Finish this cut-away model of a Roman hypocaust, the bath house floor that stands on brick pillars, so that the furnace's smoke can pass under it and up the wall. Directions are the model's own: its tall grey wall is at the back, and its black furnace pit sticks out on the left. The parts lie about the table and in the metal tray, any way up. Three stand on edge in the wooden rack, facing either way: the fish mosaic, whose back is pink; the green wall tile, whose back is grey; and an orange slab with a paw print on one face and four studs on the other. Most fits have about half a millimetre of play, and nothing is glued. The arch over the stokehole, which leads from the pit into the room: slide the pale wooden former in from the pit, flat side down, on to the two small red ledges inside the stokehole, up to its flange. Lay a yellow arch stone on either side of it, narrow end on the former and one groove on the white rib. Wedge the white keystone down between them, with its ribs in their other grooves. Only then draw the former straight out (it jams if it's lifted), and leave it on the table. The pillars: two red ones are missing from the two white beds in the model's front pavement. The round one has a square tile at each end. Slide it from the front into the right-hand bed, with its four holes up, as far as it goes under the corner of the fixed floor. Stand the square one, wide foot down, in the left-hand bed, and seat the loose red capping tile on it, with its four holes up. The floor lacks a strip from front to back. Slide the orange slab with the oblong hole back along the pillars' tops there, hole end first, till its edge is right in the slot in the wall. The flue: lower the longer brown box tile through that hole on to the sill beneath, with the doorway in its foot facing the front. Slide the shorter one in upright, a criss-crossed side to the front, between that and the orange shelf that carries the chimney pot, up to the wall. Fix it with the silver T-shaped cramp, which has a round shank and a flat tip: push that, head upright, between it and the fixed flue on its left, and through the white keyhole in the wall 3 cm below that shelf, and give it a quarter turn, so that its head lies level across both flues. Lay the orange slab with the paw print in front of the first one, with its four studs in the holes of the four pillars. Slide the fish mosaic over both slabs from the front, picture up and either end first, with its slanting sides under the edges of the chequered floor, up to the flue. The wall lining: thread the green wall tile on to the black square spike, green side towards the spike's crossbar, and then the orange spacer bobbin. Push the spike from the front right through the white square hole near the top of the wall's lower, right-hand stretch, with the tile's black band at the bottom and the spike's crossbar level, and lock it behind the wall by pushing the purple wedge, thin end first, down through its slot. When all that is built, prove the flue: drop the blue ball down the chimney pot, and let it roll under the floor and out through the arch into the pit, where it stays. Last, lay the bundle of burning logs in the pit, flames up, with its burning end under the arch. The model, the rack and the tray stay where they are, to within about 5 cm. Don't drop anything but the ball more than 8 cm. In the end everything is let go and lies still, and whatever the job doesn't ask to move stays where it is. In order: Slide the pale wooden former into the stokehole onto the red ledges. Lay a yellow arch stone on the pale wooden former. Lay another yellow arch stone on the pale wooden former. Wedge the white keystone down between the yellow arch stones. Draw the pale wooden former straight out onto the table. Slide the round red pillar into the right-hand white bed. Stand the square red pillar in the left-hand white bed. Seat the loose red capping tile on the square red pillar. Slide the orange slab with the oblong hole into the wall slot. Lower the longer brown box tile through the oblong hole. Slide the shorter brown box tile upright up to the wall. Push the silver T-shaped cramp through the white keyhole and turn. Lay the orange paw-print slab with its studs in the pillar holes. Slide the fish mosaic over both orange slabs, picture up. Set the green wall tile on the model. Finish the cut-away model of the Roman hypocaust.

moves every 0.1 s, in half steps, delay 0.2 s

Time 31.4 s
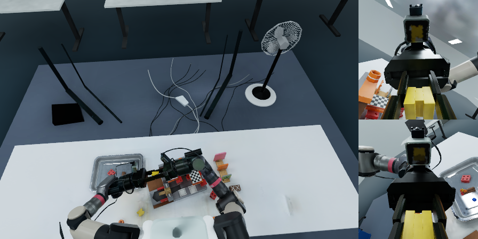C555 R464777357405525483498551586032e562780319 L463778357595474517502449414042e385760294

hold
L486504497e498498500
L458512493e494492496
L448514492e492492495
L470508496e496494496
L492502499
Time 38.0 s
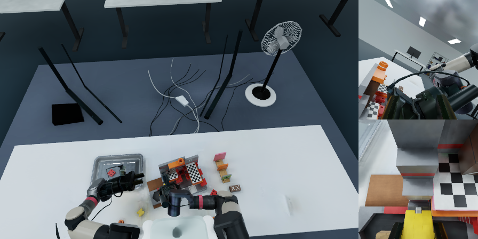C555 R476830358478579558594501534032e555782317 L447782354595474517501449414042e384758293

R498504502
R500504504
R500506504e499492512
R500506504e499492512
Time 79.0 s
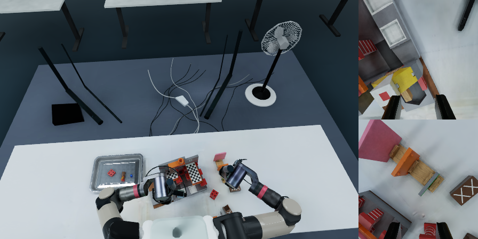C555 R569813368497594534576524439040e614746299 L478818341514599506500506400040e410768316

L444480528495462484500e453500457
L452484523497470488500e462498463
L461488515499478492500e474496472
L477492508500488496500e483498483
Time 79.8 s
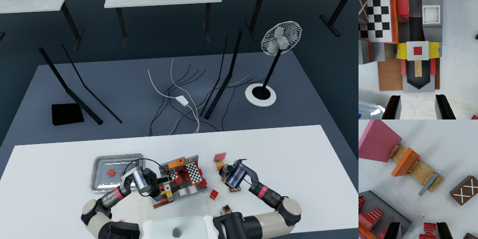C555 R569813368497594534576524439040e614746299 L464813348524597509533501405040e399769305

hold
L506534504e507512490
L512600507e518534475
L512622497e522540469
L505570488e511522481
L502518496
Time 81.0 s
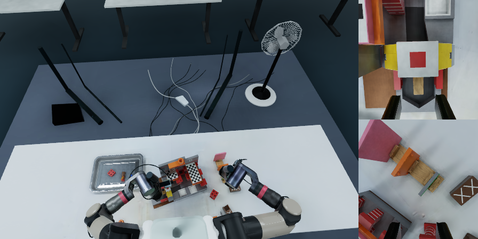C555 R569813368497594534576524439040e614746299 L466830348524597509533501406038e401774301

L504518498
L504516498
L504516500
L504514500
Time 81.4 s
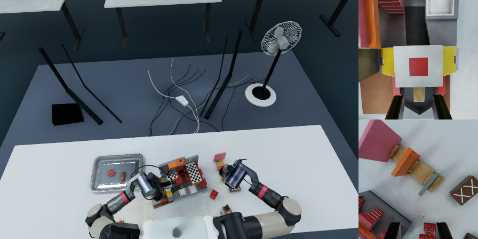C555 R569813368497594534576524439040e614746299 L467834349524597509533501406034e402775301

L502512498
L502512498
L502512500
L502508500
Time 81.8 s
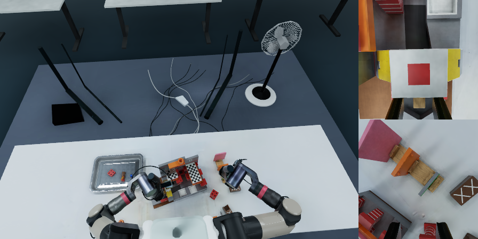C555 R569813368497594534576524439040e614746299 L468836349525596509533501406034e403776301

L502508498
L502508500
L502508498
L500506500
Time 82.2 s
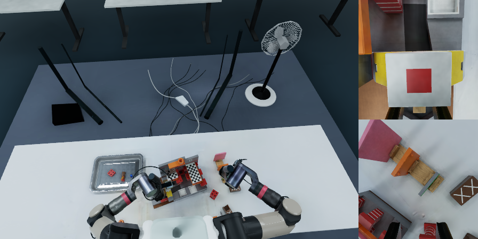C555 R569813368497594534576524439040e614746299 L468837349525597509533501406034e404776301

L502506498
L500506498
L502506498
L500506500
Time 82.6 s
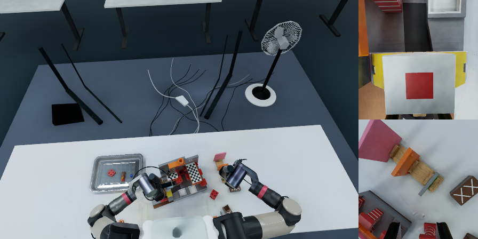C555 R569813368497594534576524439040e614746299 L469838349525596509533501406034e404777301

L502506500
L502506500
L502506500
L500506500
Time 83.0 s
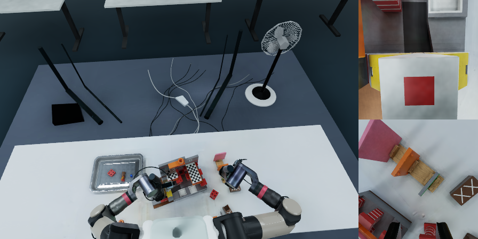C555 R569813368497594534576524439040e614746299 L469839349525597509533501406034e405777301

L500506500
L502506498
L502504498500500500495
L500502498500500500495
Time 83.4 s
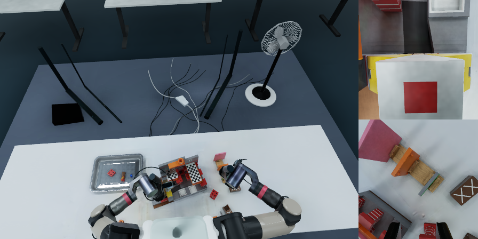C555 R569813368497594534576524439040e614746299 L469840349524597509533501406034e405777300

L500502498500500500492
L500502500500500500492
L500502500500500500492
L500500500500500500492
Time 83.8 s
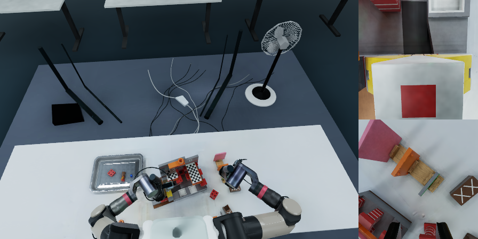C555 R569813368497594534576524439040e614746299 L469840349525596509533501406024e405777300

L500500498500500500492
L500500498500500500492
L500500500500500502493
L500500500500500502495
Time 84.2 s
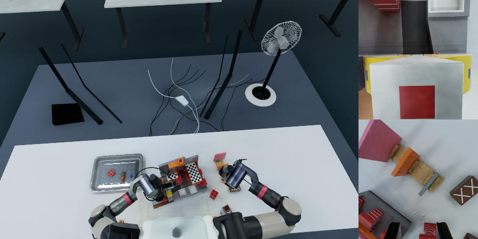C555 R569813368497594534576524439040e614746299 L469841349525596509533501406016e405777300

L500500500500500500495
L500500500500500500506
hold
hold
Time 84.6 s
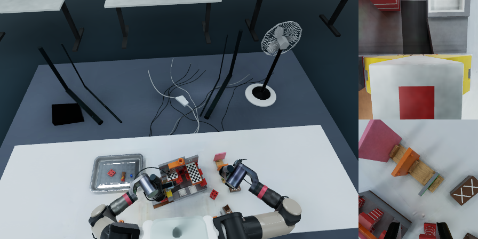C555 R569813368497594534576524439040e614746299 L469841349524597509533501406016e405777300

hold
L498500500
L496500500
L494500498
L492500497
L492500499
L492500499
L494502500500498500500
L494502500
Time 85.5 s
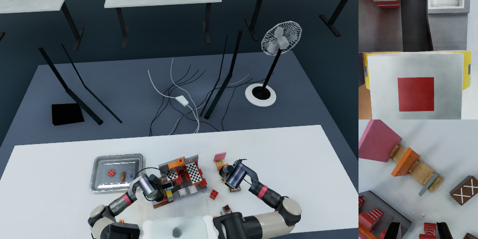C555 R569813368497594534576524439040e614746299 L468841349524597509533501406016e404777300

L492500499
L490500497
L490500497
L492500499
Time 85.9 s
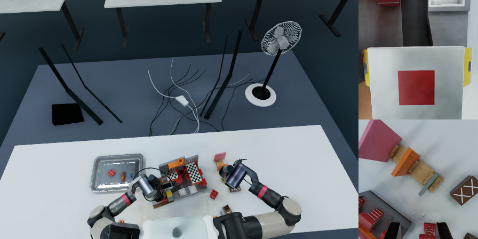C555 R569813368497594534576524439040e614746299 L467841348524597510533501406016e404777299

L492500499
L492500499
L492500499
L492500499
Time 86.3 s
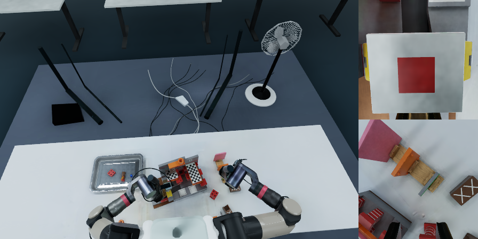C555 R569813368497594534576524439040e614746299 L466841348524597509533501406016e403777299

L492500499502498500500
L492500499
L492500499
L492500499
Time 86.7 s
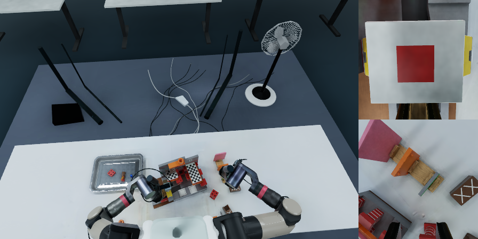C555 R569813368497594534576524439040e614746299 L465841348524596510534501406016e402777298

L492500499
L494500500
L494500502
L492500499
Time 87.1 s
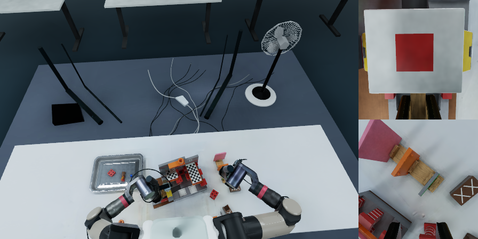C555 R569813368497594534576524439040e614746299 L464841347524596510534502406016e401776297

L490500499
L492500499
L492500499
L492500499
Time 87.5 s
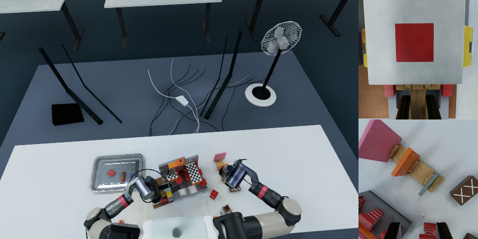C555 R569813368497594534576524439040e614746299 L464841347524596510534502406016e401776297

L492500499
L492500501
L492500501
L492500499
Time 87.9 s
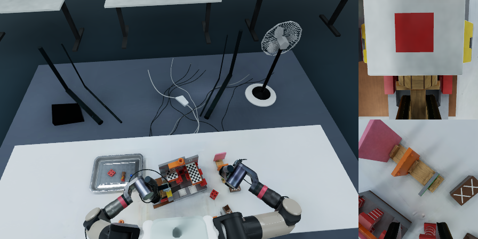C555 R569813368497594534576524439040e614746299 L463841347524596510534502406016e400776296

L492502499
L494500500502500502500
L494500502
L494502500
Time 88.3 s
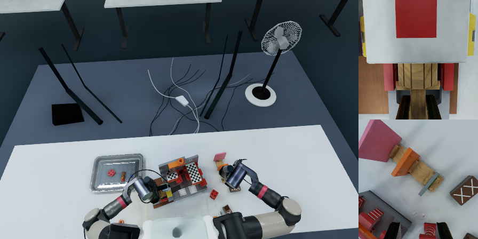C555 R569813368497594534576524439040e614746299 L461841347524597511534502406016e399775296

L492502499502500502500
L494502500
L496502498502498502500
L494502498
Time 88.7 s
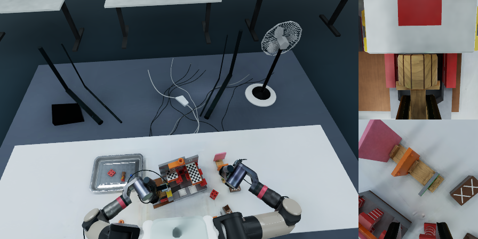C555 R569813368497594534576524439040e614746299 L460841347522597512534504406016e399775295

L494502498502500502500
L494502500
L496502500502500502500
L496502500
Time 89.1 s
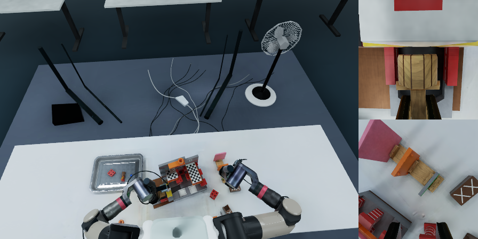C555 R569813368497594534576524439040e614746299 L459842346521597513535505406016e399775294

L498500500
hold
hold
hold
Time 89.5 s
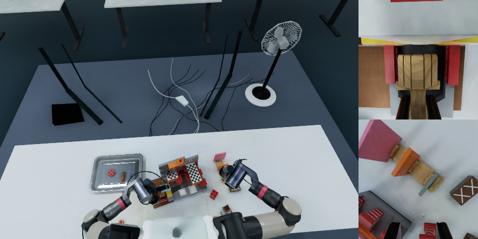C555 R569813368497594534576524439040e614746299 L459842346520597514535506406016e398775294

L490456497500498502490
L482412495
L480388499
L480390499
L480390499
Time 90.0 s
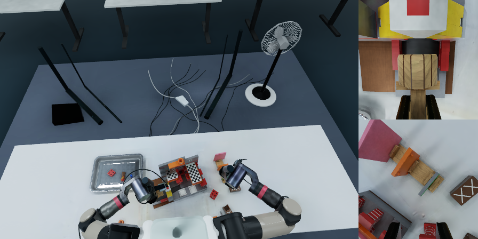C555 R569813368497594534576524439040e614746299 L456828345519597513536505407016e394770296

L480390499
L488434501
L496478506e489480507
Le494488504
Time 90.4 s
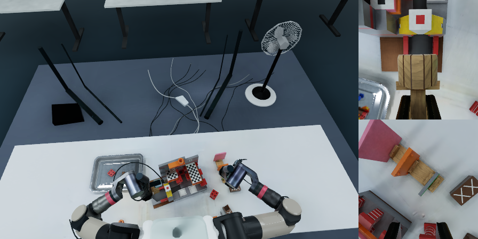C555 R569813368497594534576524439040e614746299 L453809344519597514535506407016e389763299

hold
hold
hold
L502514496e500504494
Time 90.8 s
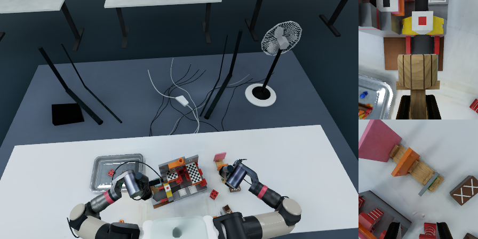C555 R569813368497594534576524439040e614746299 L452809344519597514535506407016e388762299

L509548481498500500490e503516482
L517592455496502500490e507532464
L525622426494506500490e510542449
L533632400492508497490e510544439
L540624383492512495490e513542433
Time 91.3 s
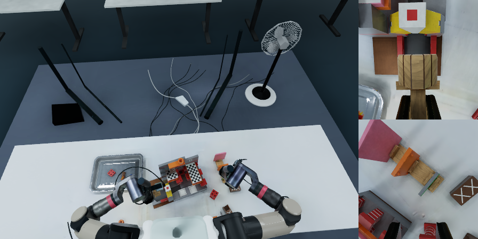C555 R569813368497594534576524439040e614746299 L455824337520597513534506406016e389766293

L543602377492514493490e513536435
L542574391494512494490e512526445
L527542428496508496490e508516465
L512516469e503506484
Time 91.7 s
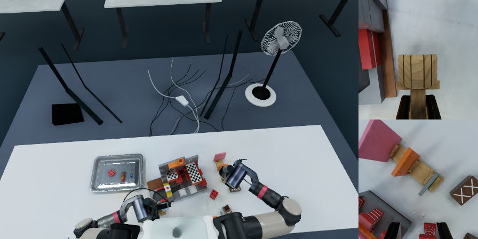C555 R569813368497594534576524439040e614746299 L464845315524597508526501403016e392773282

L502504494
hold
hold
hold
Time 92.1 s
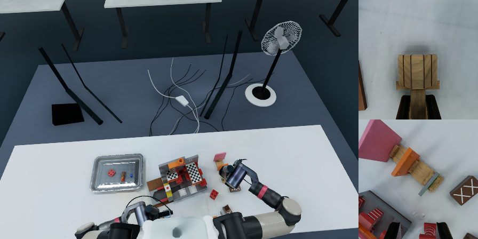C555 R569813368497594534576524439040e614746299 L465847311525597507525500403016e392774279

L500502498
L500504498
L500506500
L500506500
L500504500
L500504498500500498490
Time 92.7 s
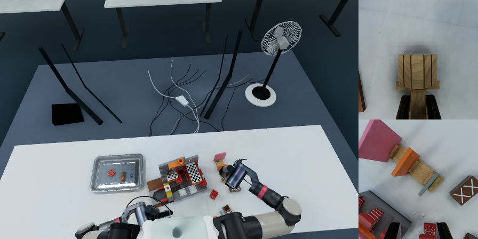C555 R569813368497594534576524439040e614746299 L465848311525597507525500403016e393775279

L500504498
L498506500
L498506500
L500506500
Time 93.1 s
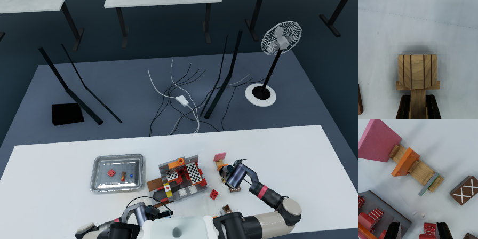C555 R569813368497594534576524439040e614746299 L465849311526596507525500403016e393775278

L500504500
L500504500
L500504500
L500506500
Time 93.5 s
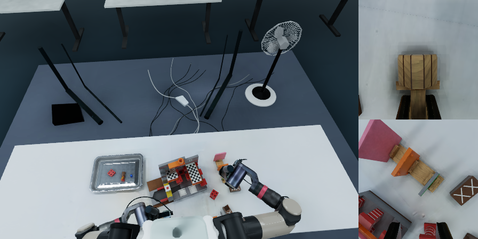C555 R569813368497594534576524439040e614746299 L465850311526596507525500403016e393775278

L500506500
L500506498
L500500500
hold
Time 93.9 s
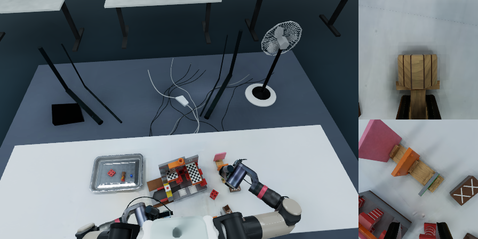C555 R569813368497594534576524439040e614746299 L465850311526596507525500403016e393775278

L500498500
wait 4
L500498500500500500514
L500500500500500500512
L500500500500500500509
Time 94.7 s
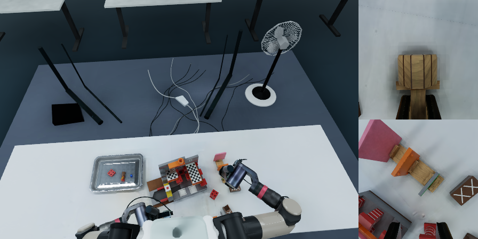C555 R569813368497594534576524439040e614746299 L465850311526596507525500403018e393775278

hold
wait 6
L490464497
L480428495
L484446501
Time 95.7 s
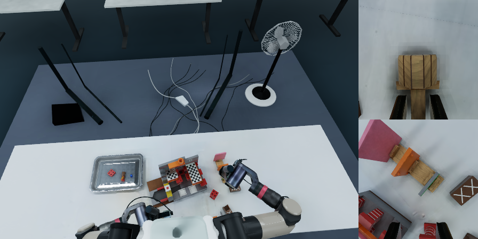C555 R569813368497594534576524439040e614746299 L465848311526596506525499403027e392774278

L494484502
hold
hold
hold
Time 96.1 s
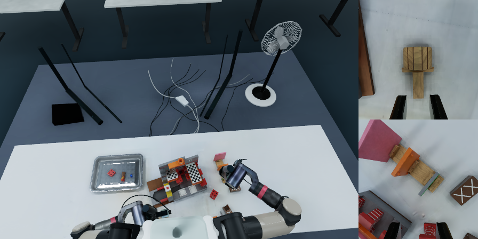C555 R569813368497594534576524439040e614747299 L463841311526596507525500403027e389771279

R495510492498500498500e496508502
R482530471492500495500e490524505
R460552445487500491500e477544512
R443564428483498487500e467558520
R429560421483494485500e456564525
R427546423487492483500e452562527
